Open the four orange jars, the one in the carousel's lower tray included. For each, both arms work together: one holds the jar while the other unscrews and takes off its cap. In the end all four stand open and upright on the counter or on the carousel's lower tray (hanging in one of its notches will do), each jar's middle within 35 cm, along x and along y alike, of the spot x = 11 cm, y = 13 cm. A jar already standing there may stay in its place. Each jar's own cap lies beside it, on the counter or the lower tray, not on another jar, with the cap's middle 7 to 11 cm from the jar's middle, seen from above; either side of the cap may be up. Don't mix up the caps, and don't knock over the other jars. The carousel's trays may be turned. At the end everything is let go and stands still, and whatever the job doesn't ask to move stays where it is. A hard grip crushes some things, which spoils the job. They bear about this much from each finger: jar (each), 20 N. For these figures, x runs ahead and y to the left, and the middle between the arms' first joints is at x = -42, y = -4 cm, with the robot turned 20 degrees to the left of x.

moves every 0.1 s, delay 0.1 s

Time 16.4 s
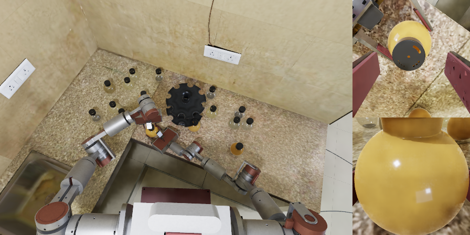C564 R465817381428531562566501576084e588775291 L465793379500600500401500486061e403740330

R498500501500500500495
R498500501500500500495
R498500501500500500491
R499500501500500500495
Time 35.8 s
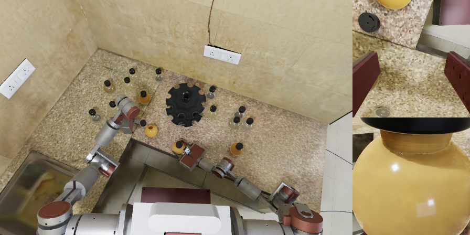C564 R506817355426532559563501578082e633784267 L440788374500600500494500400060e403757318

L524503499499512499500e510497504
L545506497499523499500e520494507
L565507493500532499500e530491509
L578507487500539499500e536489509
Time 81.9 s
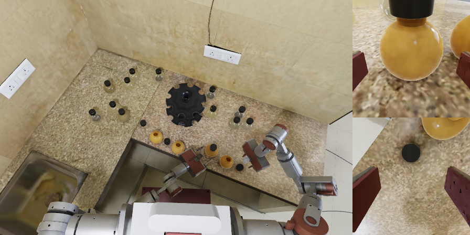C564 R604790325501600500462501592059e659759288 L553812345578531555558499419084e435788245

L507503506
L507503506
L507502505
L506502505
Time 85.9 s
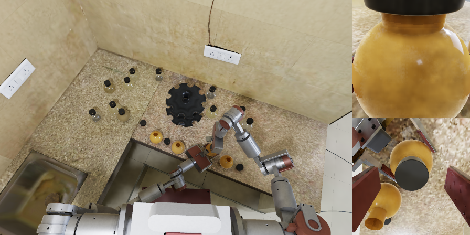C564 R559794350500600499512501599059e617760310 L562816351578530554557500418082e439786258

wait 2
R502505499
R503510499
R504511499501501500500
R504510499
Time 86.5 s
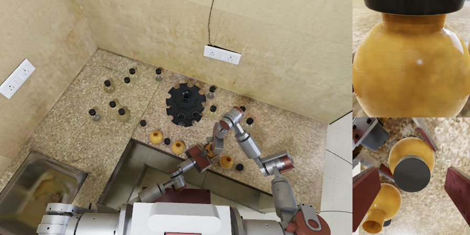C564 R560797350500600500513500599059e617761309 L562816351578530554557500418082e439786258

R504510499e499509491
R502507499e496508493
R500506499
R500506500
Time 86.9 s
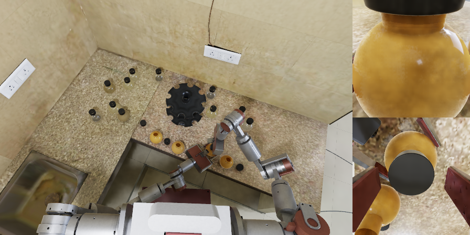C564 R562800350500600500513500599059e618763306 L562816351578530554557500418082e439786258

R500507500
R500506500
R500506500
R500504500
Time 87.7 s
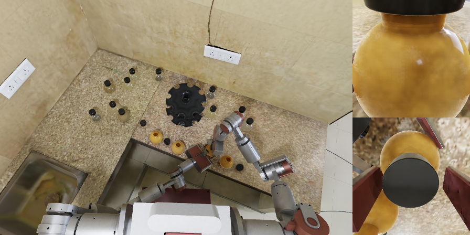C564 R561804350500600501513499599052e618765304 L562816351578530554557500418082e439786258

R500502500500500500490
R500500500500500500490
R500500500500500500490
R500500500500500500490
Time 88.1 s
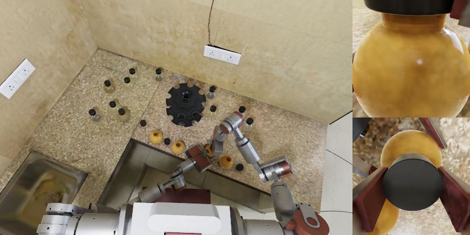C564 R562805350500600500513500599041e617766304 L562816351578530554557500418082e439786258

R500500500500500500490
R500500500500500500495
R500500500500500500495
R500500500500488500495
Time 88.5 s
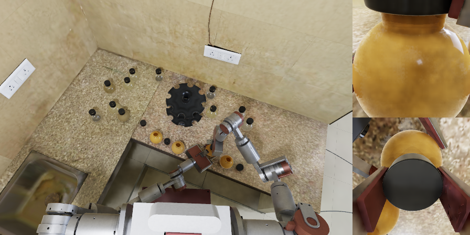C564 R562805350500600500513500599041e618765304 L562816351578530554557500418082e439786258

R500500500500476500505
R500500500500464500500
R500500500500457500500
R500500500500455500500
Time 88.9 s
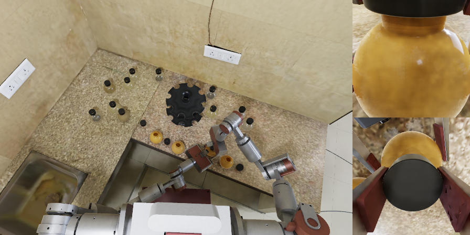C564 R561805350500600501463499593041e621763307 L562816351578530554557499418082e439786258

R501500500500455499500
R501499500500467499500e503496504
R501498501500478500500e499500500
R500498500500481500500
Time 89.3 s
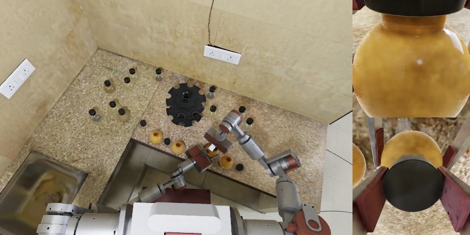C564 R561805350500600501421500562041e625759310 L563816351578530554557500418082e439786258

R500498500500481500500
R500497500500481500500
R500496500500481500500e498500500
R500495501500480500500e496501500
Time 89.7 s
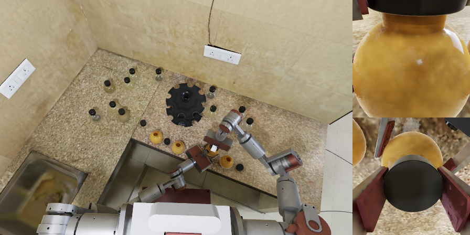C564 R561803350500600501407500536041e626757311 L563815351579530554557499418082e439786258

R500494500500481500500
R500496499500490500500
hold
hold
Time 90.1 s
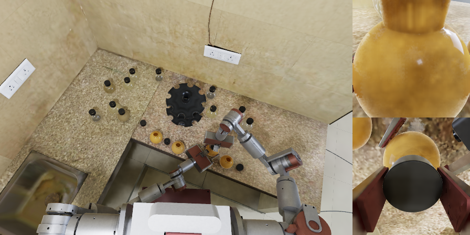C564 R561802350500600501402500520041e626757311 L563816351579530554557499418082e439786258

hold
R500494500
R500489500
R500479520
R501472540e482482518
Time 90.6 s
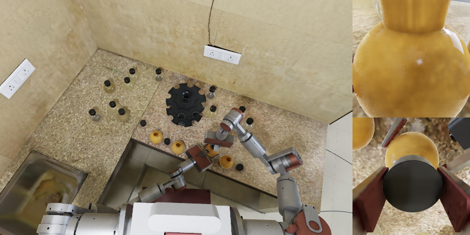C564 R562797353500600500402500520041e624755313 L563816351579530554557500418082e439786258

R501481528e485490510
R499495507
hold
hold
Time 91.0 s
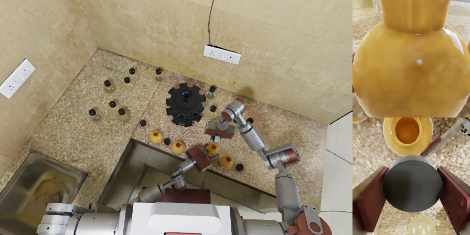C564 R562793360500600501402500520041e621752316 L563816351579530554557500418082e439786258

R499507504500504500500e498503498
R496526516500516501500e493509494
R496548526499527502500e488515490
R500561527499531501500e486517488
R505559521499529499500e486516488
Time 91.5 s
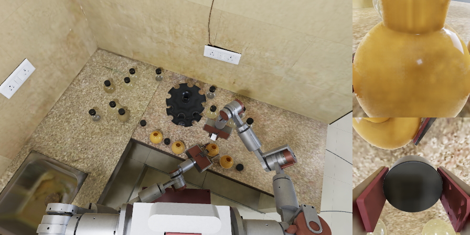C564 R561810369499600501415498553041e617756314 L563816351579530554557500418082e439786258

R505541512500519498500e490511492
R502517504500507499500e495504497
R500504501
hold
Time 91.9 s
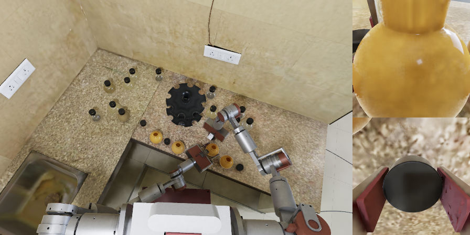C564 R563820372500600500425500566041e614760311 L563816351579530554557500418082e439786258

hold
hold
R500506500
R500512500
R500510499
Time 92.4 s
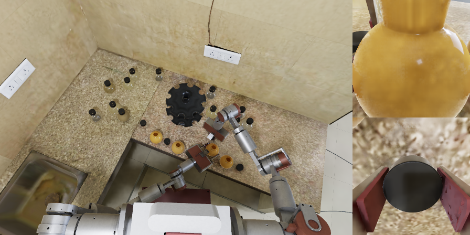C564 R563822373500600500425500566041e614760311 L563816351579530554557500418082e439786258

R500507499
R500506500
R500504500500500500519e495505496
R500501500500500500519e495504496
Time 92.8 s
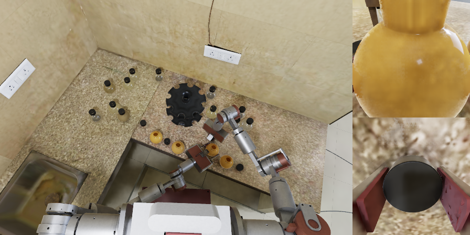C564 R563825373500600501425500566051e614761310 L563816351579530554557500418082e439786258

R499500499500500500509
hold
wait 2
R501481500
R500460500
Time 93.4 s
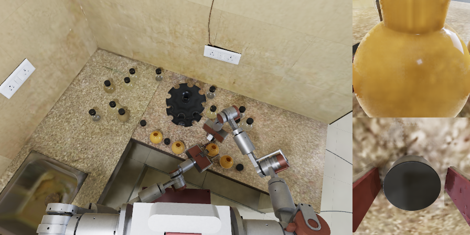C564 R563823372501600500425500566059e613760310 L563816351579530554557500418082e439786258

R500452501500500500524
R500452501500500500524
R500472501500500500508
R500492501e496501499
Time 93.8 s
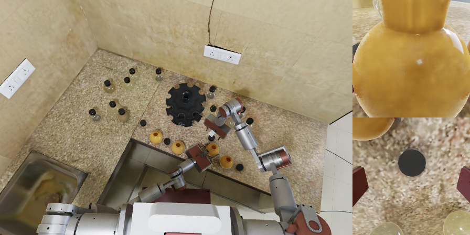C564 R562805373500600501425500566083e613756314 L563816351579530554557500418082e439786258

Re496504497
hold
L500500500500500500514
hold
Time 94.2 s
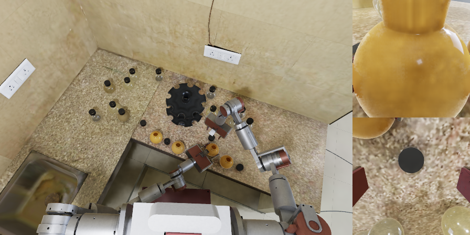C564 R563805373500600500425500566083e612756314 L563816351579530554557500418083e439786258

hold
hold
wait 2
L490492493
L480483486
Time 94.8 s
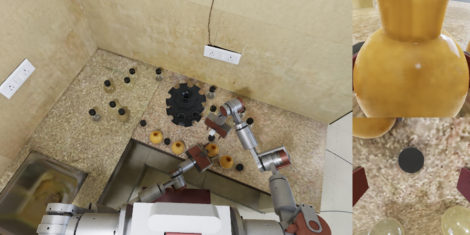C564 R563805373500600500425500566083e612756314 L561814351578530555557500418084e436787257

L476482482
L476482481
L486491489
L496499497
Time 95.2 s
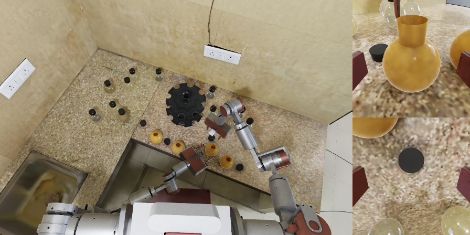C564 R563805373500600500425500566083e612756314 L552807345578529555557500418084e427790256

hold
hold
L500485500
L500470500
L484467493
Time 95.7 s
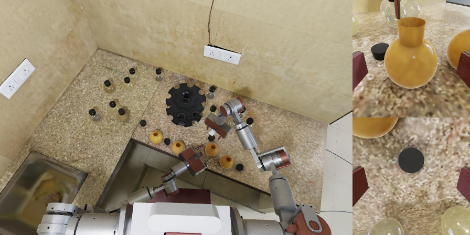C564 R563805373500600500425500566083e612756314 L552801344578530554557499418084e423790256

L468472485
L462475482e470505485
L463475482e475504480
L479487489
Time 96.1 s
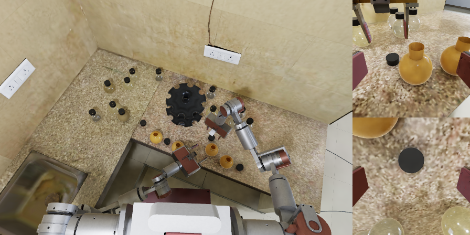C564 R563805373500600500425500566083e612756314 L538789339578530555557500418084e414791255

L494498497
hold
hold
L496502502e493500505
L484505508501502500500e473497520
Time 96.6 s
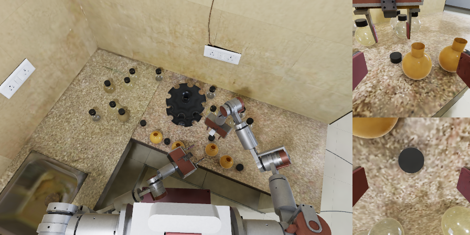C564 R563805373500600500425500566083e612756314 L536788338578530554557499418084e407791256

L468507518502505500500e447492538
L452506529502505500500e427481551
L437502539501504501500e416467558
L426494546501503502500e412453557
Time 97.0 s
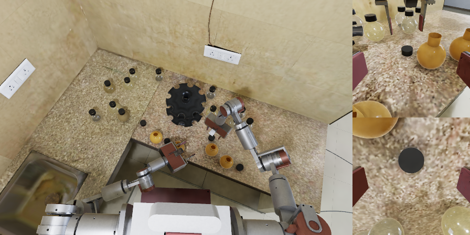C564 R563805373500600500425500566083e612756314 L517792349582529550552500415084e384783272

L421484549e416442550
L426477546500500501500e428440538
L439476537e446447526
L462482523500499501500e468466514
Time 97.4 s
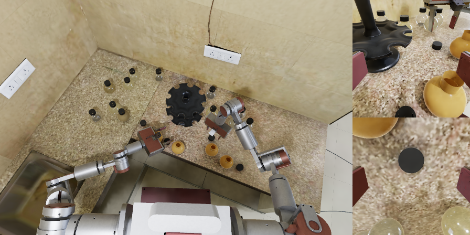C564 R563805373500600500425500566083e612756314 L488784368582530549551500414084e357764289

L485492510e488486505
L498498502
hold
hold
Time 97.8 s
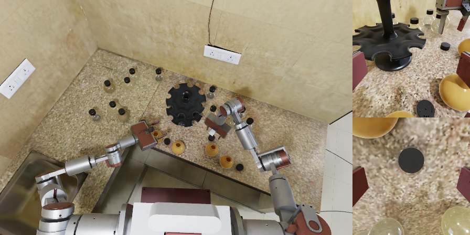C564 R563805373500600500425500566083e612756314 L484782371581531550552500415084e350758291

hold
L495506501e498502495
L484523501500500499500e494505485
L471542498e489507474
L461558491501501500500e486508467
L458562482500503501500e486506466
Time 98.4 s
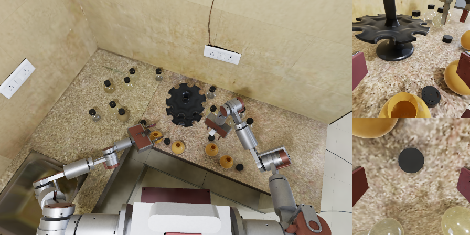C564 R563805373500600500425500566083e612756314 L474796369582529549551501414084e347760284

L461555477498504501500e487503471
L474536482500504502500e492502480
L490516491e497501492
L498503498
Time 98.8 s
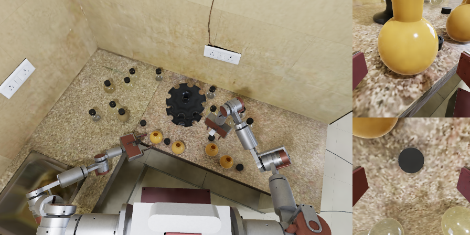C564 R563805373500600500425500566083e612756314 L463813363584531545547500412084e343761275

hold
hold
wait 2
L504501504499499499500
L508502508
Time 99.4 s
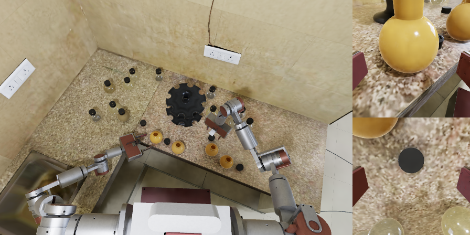C564 R563805373500600500425500566083e612756314 L463812363584531545548500412084e344762275

L510501509
L511502508
L512503507
L512504507
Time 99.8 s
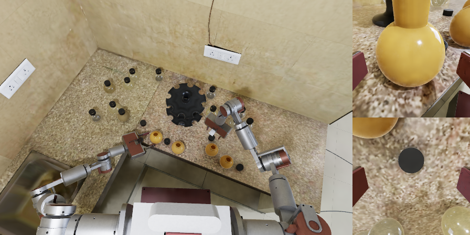C564 R563805373500600500425500566083e612756314 L468813366584530545548499412084e348763278

L512504507
L512504507
L512504507
L511503506
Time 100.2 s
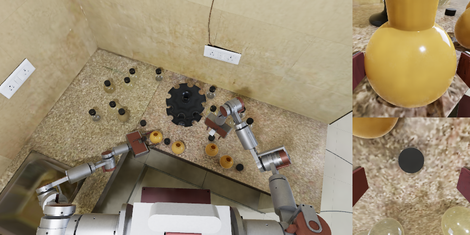C564 R563805373500600500425500566083e612756314 L473815369584530545548499412084e352765281

L509502505
L506502504
L503501502500500500495
L501500500500500500495
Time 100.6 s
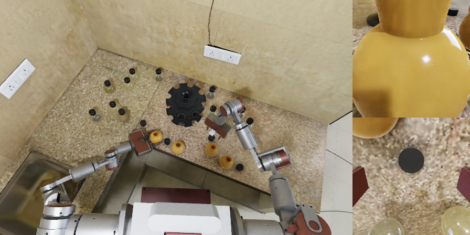C564 R563805373500600500425500566083e612756314 L475816371584530545548499412082e354767283

L501500500500500500491
L500500500500500500491
L500500500500500500491
L500500500500500500495
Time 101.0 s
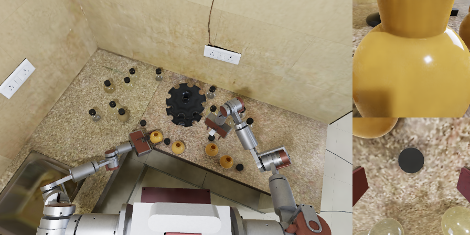C564 R563805373500600500425500566083e612756314 L476816371584530545548499412079e355767283

L500500500500500500495
L500495500500500500495
L500490500500500500506
L496493504
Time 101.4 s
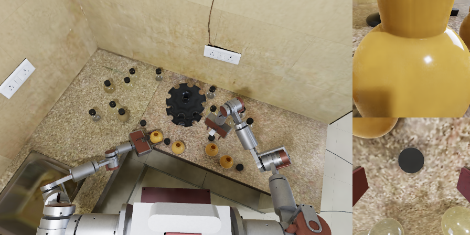C564 R563805373500600500425500566083e612756314 L476815371584530545548499412079e354766283

L493498508
L493498509e500500501
L493499508e501501500
L492500507
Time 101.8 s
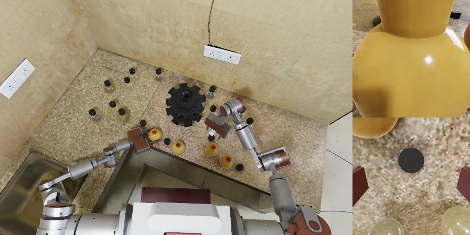C564 R563805373500600500425500566083e612756314 L472813375584531546548499412079e353765285

L494500506
L496500504
L496499504
L496500505
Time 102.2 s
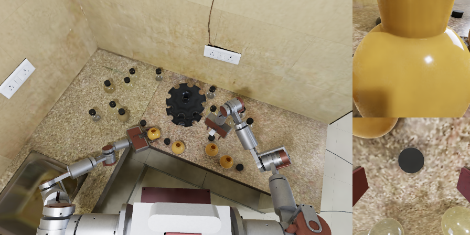C564 R563805373500600500425500566083e612756314 L471814376584531545548499412079e353764285

L496500505
L496499504
L497499503
L497500503
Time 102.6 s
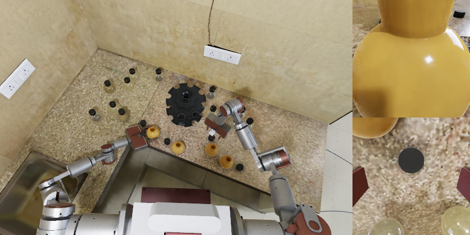C564 R563805373500600500425500566083e612756314 L470814378584531545548499412079e353763286

L497500503
L498500503e502503497
L498499502e503504497
L498499502
